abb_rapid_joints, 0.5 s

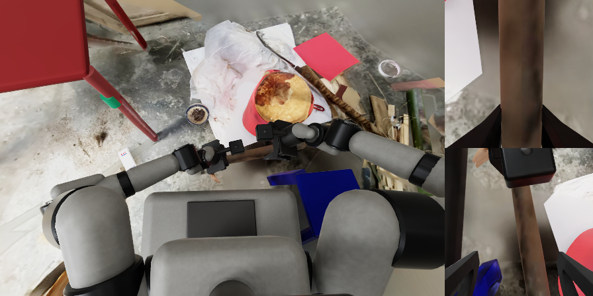R joints -39 78 -66 -126 13 14 -42, 314 -142 217, -1 52 -86, 100 4 0, 66. L joints -17 40 -63 -115 2 47 -23, 310 -20 89, 10 -47 -88, -98 -21 0, 30. Camera 70 17 937, 32 -3 -95, -2 -100 3
T_ROB_R: MoveAbsJ [-38.8,78.4,-65.7,-125.8,13.3,14.0,-42.3], vmax, fine, tool0;
T_ROB_R: g_MoveTo 65.9;
T_ROB_L: MoveAbsJ [-16.6,39.7,-63.2,-115.3,2.3,47.3,-23.4], vmax, fine, tool0;
T_ROB_L: g_MoveTo 29.9;

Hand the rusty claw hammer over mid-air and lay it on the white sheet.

T_ROB_R: MoveAbsJ [-34.6,67.0,-65.7,-122.2,11.5,18.7,-38.7], vmax, fine, tool0;
T_ROB_R: g_MoveTo 65.3;
T_ROB_L: MoveAbsJ [-22.7,56.4,-62.5,-119.1,2.5,32.5,-33.3], vmax, fine, tool0;
T_ROB_L: g_MoveTo 0.0;
